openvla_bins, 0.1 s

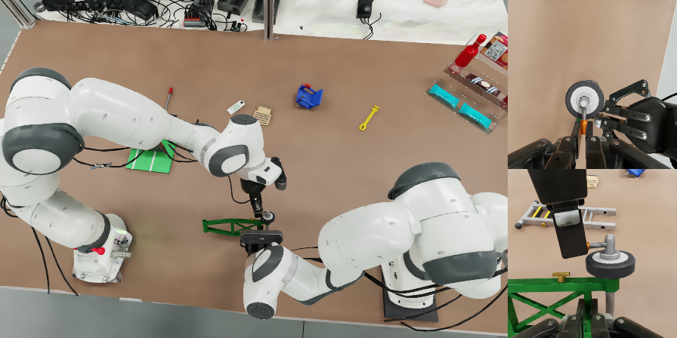R 21 208 1098, 2 -38 92, 100 4 -1, 9. L 12 142 1050, 11 78 62, 15 60 -78, 9. Camera 1162, 1 -39 -92

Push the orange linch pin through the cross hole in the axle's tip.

128 128 128 128 128 128 1 130 128 128 128 128 128 0
